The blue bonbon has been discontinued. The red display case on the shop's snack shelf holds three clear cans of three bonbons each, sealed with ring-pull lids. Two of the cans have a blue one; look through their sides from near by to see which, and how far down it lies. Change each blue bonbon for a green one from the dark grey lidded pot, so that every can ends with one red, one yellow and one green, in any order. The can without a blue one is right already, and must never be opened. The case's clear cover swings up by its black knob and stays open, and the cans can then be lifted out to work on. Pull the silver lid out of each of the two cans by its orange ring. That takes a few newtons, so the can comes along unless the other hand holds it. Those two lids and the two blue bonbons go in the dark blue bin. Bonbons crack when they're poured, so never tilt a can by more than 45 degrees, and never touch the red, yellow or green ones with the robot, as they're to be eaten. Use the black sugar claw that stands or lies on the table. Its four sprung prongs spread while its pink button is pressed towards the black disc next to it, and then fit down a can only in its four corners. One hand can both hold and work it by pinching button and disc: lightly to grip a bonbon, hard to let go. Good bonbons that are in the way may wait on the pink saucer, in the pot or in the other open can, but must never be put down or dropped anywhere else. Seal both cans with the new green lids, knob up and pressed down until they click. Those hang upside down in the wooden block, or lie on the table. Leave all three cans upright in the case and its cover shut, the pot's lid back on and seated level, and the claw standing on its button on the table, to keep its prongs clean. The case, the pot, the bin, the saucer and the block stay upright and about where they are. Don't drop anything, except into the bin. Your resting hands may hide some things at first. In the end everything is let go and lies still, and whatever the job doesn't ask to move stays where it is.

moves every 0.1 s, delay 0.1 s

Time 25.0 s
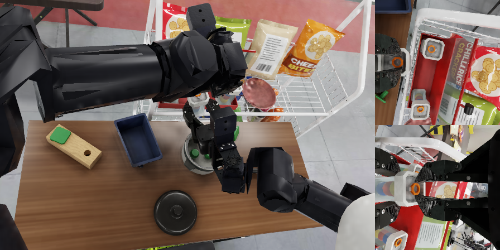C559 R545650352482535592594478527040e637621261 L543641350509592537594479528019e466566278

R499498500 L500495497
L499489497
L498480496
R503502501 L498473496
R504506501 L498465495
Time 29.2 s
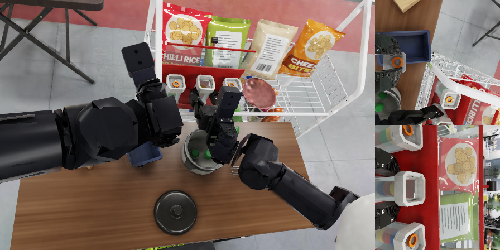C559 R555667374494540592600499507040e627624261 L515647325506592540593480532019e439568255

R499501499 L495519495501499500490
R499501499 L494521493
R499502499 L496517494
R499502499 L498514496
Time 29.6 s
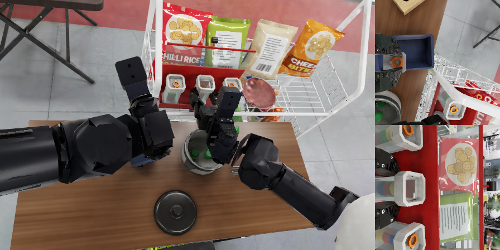C559 R555667374494540592600499507040e627624261 L513654323506591540592480532019e438571253

R499501499 L498513498
R499501499 L498512499
R499502499 L498510499
R499502499 L499510499
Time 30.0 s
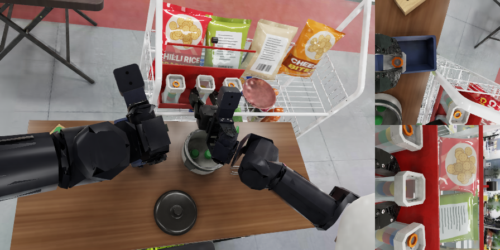C559 R555667374494540592600499507040e627624261 L512657323506591540592480532019e438572253

R499501499 L499510499
R499501499 L499509499
R499502499 L499506500
R499502499 L500503500
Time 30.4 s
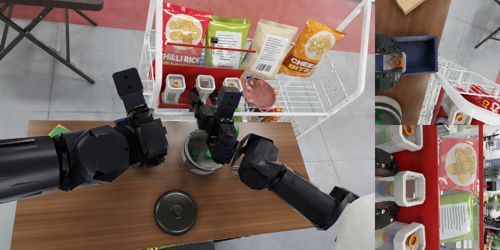C559 R555667374494540592600499507040e627624261 L512660322506591540592480533019e438573253

R499501499 L500502500
R499501499 L500502500
R499502499 L500502500
R499502499 L500502500
R499501499 L500502500
R499501499
R499502499
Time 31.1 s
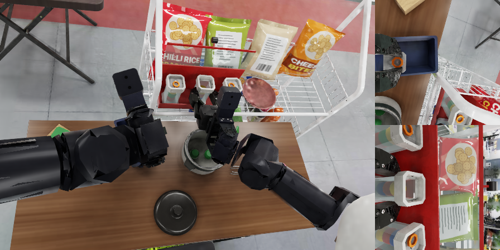C559 R555667374494540592600499507040e627624261 L512661323505591540592480533019e438574253

R499502499
R499501499
R499501499
R499502499
R499502499499500500517 L500500500500500500514
R499501499499500500517 L500500500500500500506
R499501500500500500514
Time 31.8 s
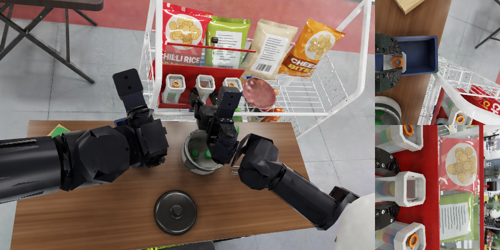C559 R555667374494540591600499507045e627624261 L512661323505591540592480533023e438574253

R499500500500500500507
hold
hold
hold
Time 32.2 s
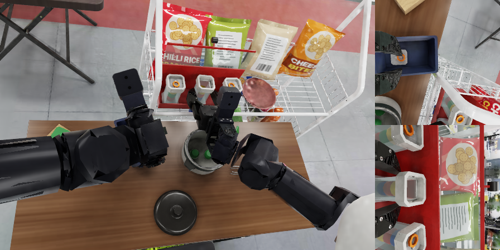C559 R555667374494540591600499507055e627624261 L512661323505591540592480533025e438574253

hold
R499497493 L499498499
R500494486 L499496498
R502492477 L500484497500505501500
R503491470 L500474499500509502500
R509491475500498500500 L500466507501513502500
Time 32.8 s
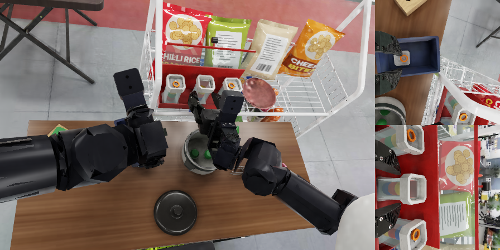C559 R556664369494540592600499507055e629625259 L512659321506592539593481530025e437573252

R515493481500497501500 L500466510501516503500
R525494490500496500500 L499466513501517504500
R528494495499496500500 L500466513501518504500
R532494498500496500500 L501468513501518503500
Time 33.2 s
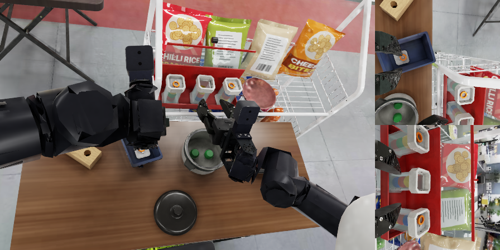C559 R563660361490540591599499511055e641622254 L512647323511593536599486505025e437564253

R530494497500496500500 L501470513501517503500e506486509
R532495496500496500500e530486487 L501473513500517504500e508488511
R531493497500496500500e529485486 L503475512500518503500
R525502504500497500500 L502477512501518503500
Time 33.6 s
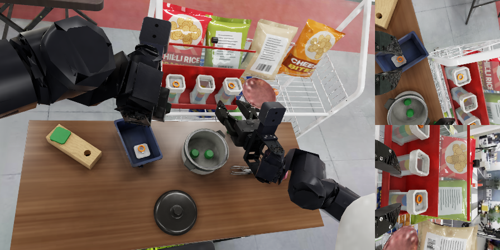C559 R575658360484540590598500518055e653617251 L513637326516594531597491479025e439558257

R516508512 L500478512501517504500
R509508509 L501486508501510503500
R504507510 L501488508501509502500
R499507511 L501491505500512502500
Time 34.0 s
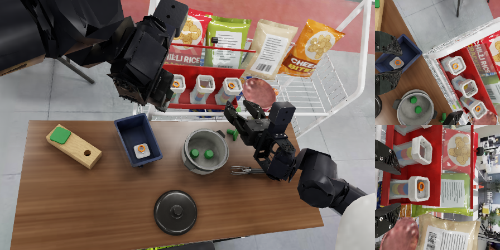C559 R580660362482541590598500520055e657614250 L513631330517594529592495462025e443553261

R498508511 L501488508501511502500
R499505506 L501492505501506501500
R500502502 L501493505501507502500
L501492505500510502500
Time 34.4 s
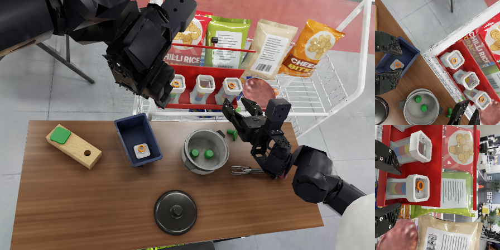C559 R580662366482540590598500519055e655616251 L513629331519595525586497449025e446551264

L502490507500511502500
L500492506501507502500
L501493505501508502500
L501492505500510502500
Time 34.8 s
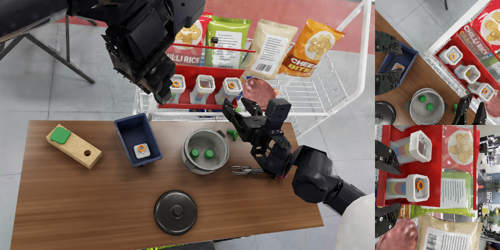C559 R580662366482540590598500520055e655616251 L513627333519595523578499438025e450549267

L502493505501508501500
L502496502501503500500
Le501492499
Le501492499
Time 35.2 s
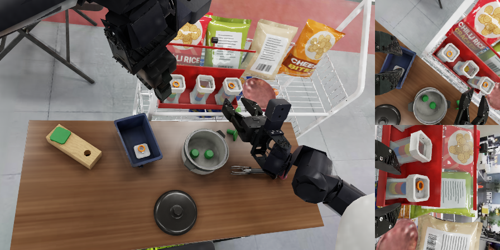C559 R580662366482540590598500520055e655616251 L514625334520596522573500432025e452549269

L498498500
hold
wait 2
R498503508
R497506514
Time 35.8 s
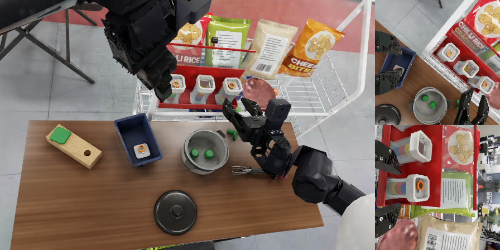C559 R579663366482540590598500520055e654616251 L514625334520596522573500432025e452547268

R497505514
R498505511
R498505510
R499504509500501500500
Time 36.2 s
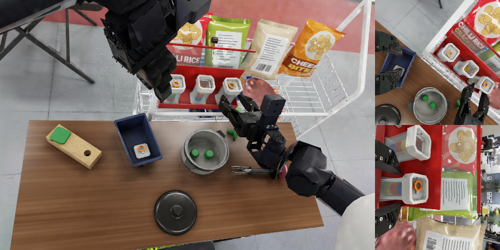C559 R578665371482540590598500520055e651617254 L514625334520596522573500432025e451547268

R499502508
R498502507
R499502507
R499502507
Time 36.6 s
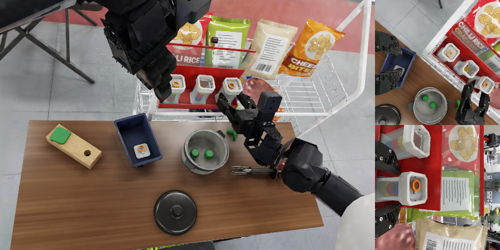C559 R578667374483540590598500519055e648618255 L514625334520596522573500432025e451547268

R499501505
R499500503
hold
hold
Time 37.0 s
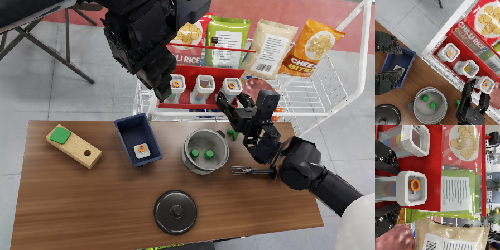C559 R578667375483540590598500519055e647619256 L514625334520596522573500432025e451547268

hold
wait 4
R500499500500501500470 L509499501501500496500
R500499500500501500470 L518498501503500491500
R500485500500500500475 L525498502504500487500
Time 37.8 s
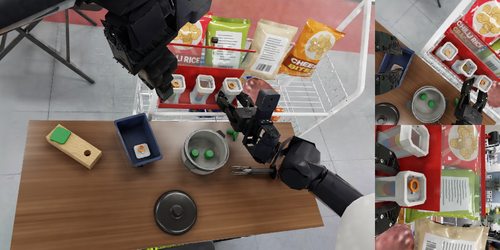C559 R577667375483540590598500518045e647618256 L516624334524594523573498431025e450548267

R501470500500500500486 L526500501504500486500
R501464503501500500486 L522501501503500488500
R496468492501498500486 L513512500501500494500
R492475478501496499490 L508522502
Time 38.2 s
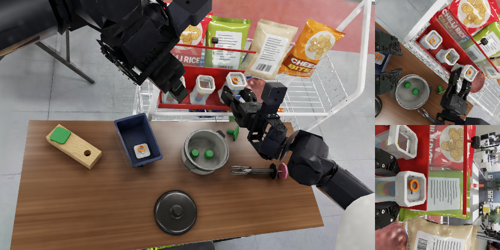C559 R577658374483541590598500519040e650616257 L525624335539588527572490431025e446553264

R490482470501495498490 L506517500
R489489467500495498490 L504508498
R488493465499494498490 L502501500
R487493465500494498490
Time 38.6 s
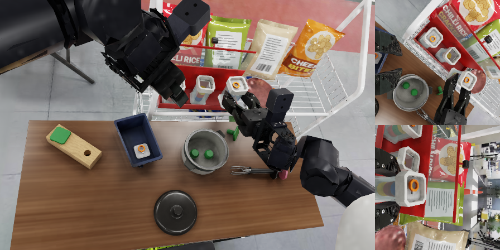C559 R573652363478541588597497525040e656613254 L526629335539588527572489431025e446556265

R487492466500494498490e508499487
R486493466500494498490e507500487
R486491468500494498490
R485491469500493498490
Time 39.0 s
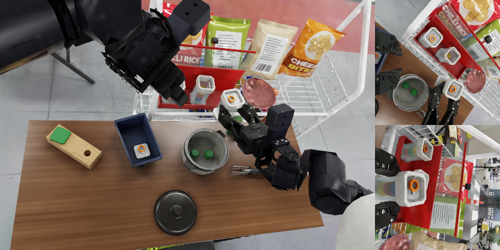C559 R567650350472542586594494533040e659612250 L527629335539588527572489431025e446556265

R482493469500492497490
R481494469500492497490
R477494472500491497490
R475494475501490496490
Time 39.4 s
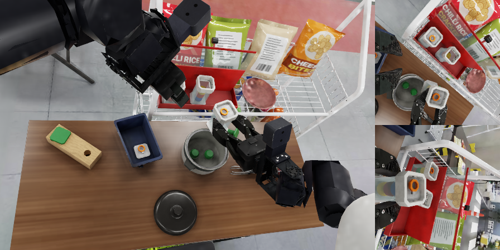C559 R560648337464544582589491544040e661611249 L527629335540588527572489431025e446556265

R470495482501489496490
R465496488500488497490
R464498500501488497490
R467500508501489496490e478508519
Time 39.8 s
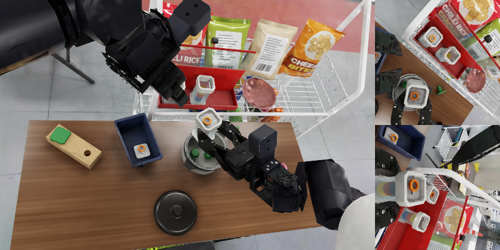C559 R549647331455546577582487556040e658612252 L527629335540588527572489431025e446556265

R481500508501494497490e484506512
R485498510501496499490
R485501511500495498490
R484501510500495498490
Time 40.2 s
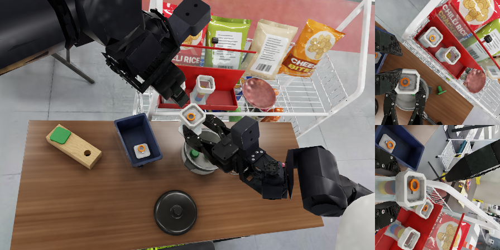C559 R538648333448548570573483566040e651614259 L527629335540588527572489431025e446556265

R488500509501497499490
R491501507501497499490
R493501506
R494499506500498499490
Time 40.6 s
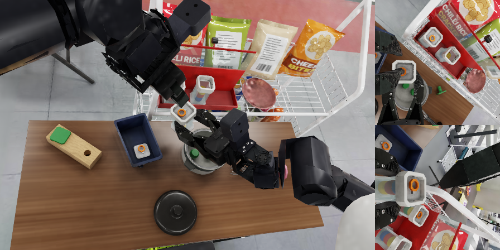C559 R534649336445549568570482569040e648614263 L527629335540588527572489431025e446556265

R493500505
R494499505501498499490
R494500504
R495500504500499499490
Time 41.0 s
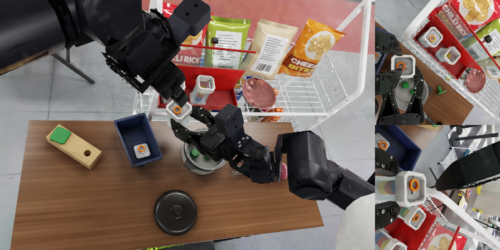C559 R531650338444550566567481571040e646614265 L527629335540588527572489431025e446556265

R497499503
R499498502
hold
hold
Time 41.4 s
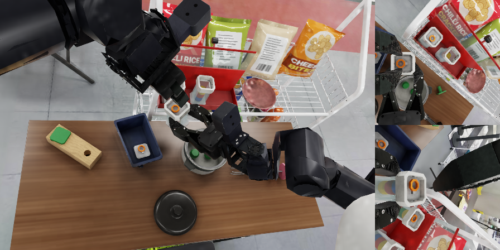C559 R530650339444550566567480572040e645614266 L527629335540588527572489431025e446556265

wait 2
L501507499499500499500
L503513498498500498500
L503518497
L502518498498500499500
L502516497
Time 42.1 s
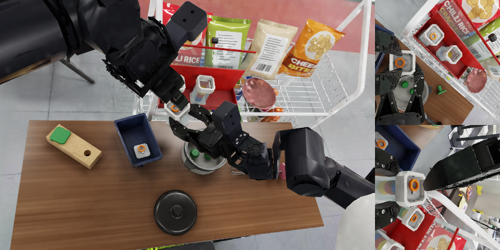C559 R530650339444550566567480572040e645614266 L528634335541587526572487431025e447559265

L502511498498500499500
L502509499
L501508500
L501509499
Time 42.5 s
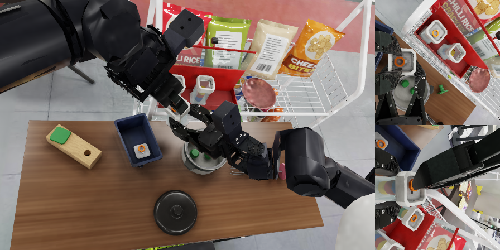C559 R530650339444550566567480572040e645614266 L529638335542587524571484432025e447561266

L502508499
L502508499
L501506499
L500505498
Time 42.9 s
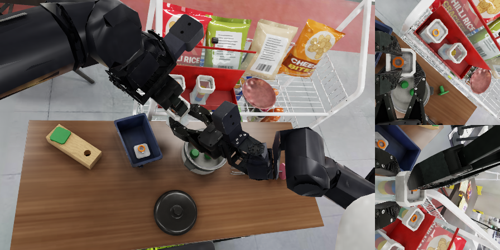C559 R530650339444551566567480572040e645614266 L529640335542587525572485432024e448562266

L500503498
L500503498
L500503498
L500503498
L500503497
L499503498
L499502498
L500502498
L500502498
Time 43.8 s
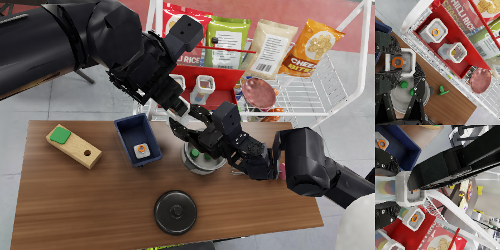C559 R530650339444551566567480572040e645614266 L529640335543587525571484432024e448562266

L499502498
L499502498
L499502498
L499502498500500501484
L500502498500500501484
L500502497500500500488
L500502497499500500489
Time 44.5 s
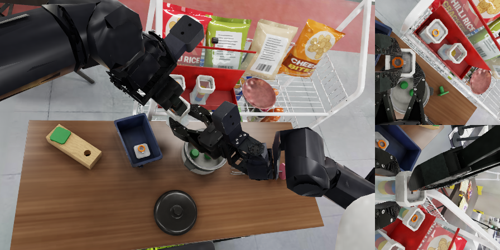C559 R530650339444551566567480572040e645614266 L529640335542587525572485432019e448562266

L500503497499500500489
L500503497499500501489
L498496497
L497490497
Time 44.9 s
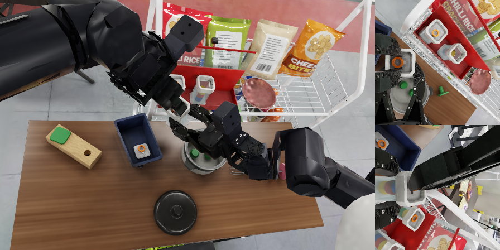C559 R530650339444551566567480572040e645614266 L529640335542587525572485432019e448562266

L494481497
R503503501 L494473498
R504504501 L493465499
R503505500 L494460501
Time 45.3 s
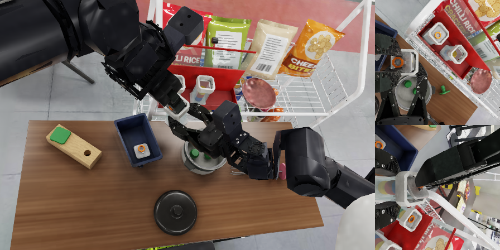C559 R529649339443549566567481572040e644614266 L527636334541588524572485432019e447559265

R503506499 L497471502
R503506499 L498487504
R503506499 L499497501
R503506499 L499497500
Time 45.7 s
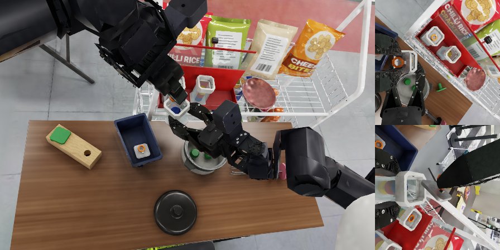C559 R529648339443549566567481572040e644614266 L526626334541588524572485432019e446555264

R503506499 L499497501
R502505498 L499497501
R501504498 L500497501
R501503499 L500497501
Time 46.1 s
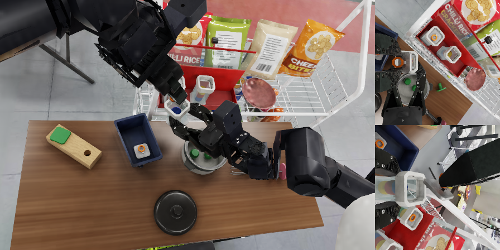C559 R530649339444550566567481572040e645614266 L526626334541588524572485432019e446555264

R501502499 L500497501
R500502499 L500497501
R500502499 L500497501
R500502499 L500498501
R500502499
R500502499
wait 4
R507498495500502501490 L498497492500500499490
R515496490500504502490 L496495483500500498490
R524494486500507503490 L494495473500500497490
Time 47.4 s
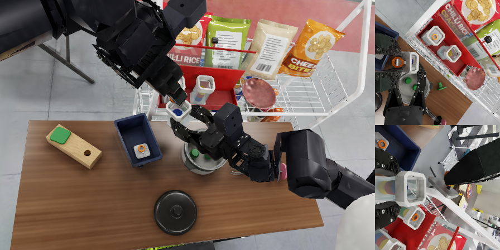C559 R532650338445550567568481571040e646614265 L525625332542587524572484432019e444555262

R528493485501509504490 L493496468499500496490
R532493485501511505490 L490506468498499495490
R534494486500511505490 L488515472498499495490
R535497495500512505490 L487527481498499495490
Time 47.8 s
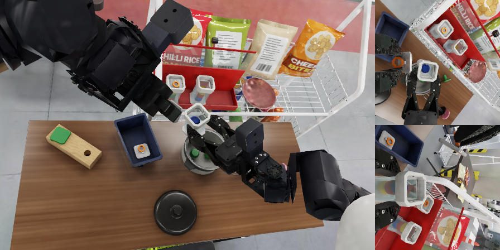C559 R542647333451546574577483562040e653614256 L522624322546585524571480433019e437556254

R535499504500512505490 L488533490499499496490
R533501514500512504490 L489537497498500497490
R531502522500511504490e504502485 L491539500498500497490e498522494
R527504528500510504490e499504490 L491539505498499498490e500522497
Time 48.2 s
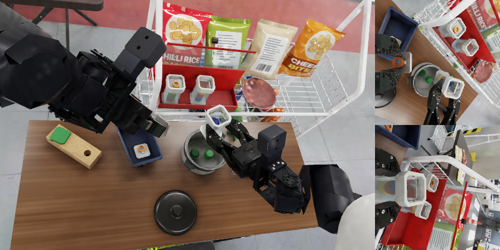C559 R555647334460544581587489548040e660612248 L518635318551583523570475433019e432562246

R525505530500510503490 L492538505498499497490
R520505532501509503490 L493537506
R518505533501508503490 L493540504498500498490
R517505535501507503490 L497537501
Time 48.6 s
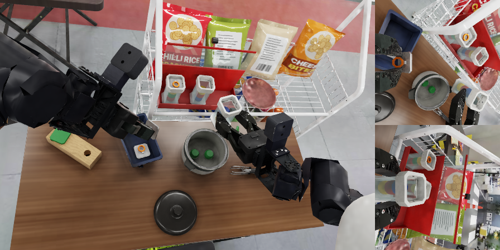C559 R566650346470542586593493535040e658615246 L514651322554581523570472434019e433570246

R516504536501507503490 L498533499
R515504537500507502490 L501519497
R514504537500506502490 L501509496
R514503537501506502490 L501502498
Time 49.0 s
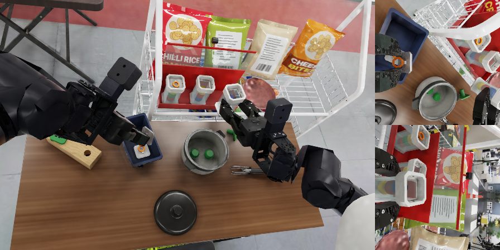C559 R572653360477541588596496527040e654617249 L513660322555581522570471434019e434574247

R514504537501506502490e483508508 L501502498
R511509533501506502490e482509507 L501502498
R511513527501505502490 L501502498
R507510516500503501490 L501502498
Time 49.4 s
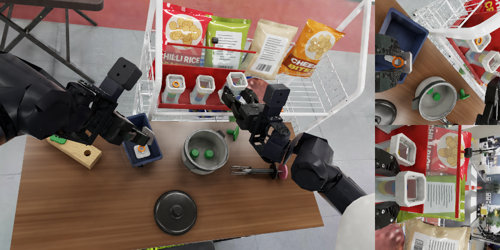C559 R576656373482540590598499520040e648620252 L513660322555581522570471434019e434574247

R503511507 L501502498
R500512503
R500514501
R500511500
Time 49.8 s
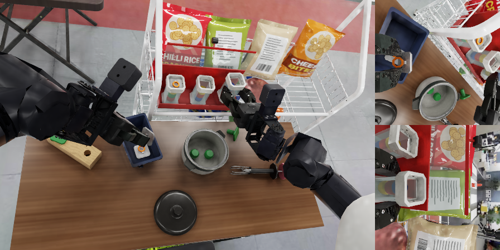C559 R577661376484540590598499518040e645621253 L513661322555581522570471435019e434574247

R500506500
R500504500
R501505501
R500506501
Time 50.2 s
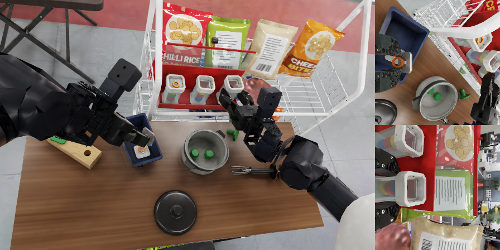C559 R577665376484540590598499518040e644622253 L513661322555581522570470434019e434574247

R500507500
R500507500
R500504500
hold
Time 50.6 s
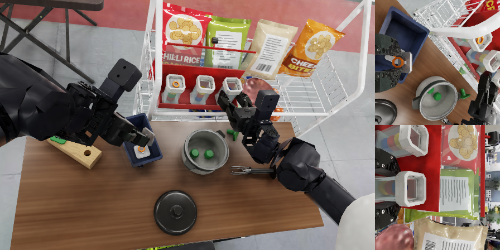C559 R577667376484540590598499518040e643622252 L513661322555581522569470434019e434574247

hold
hold
hold
R500501500500500500515 L500500500500500500536
R500501500500500500515 L500500500500500500535
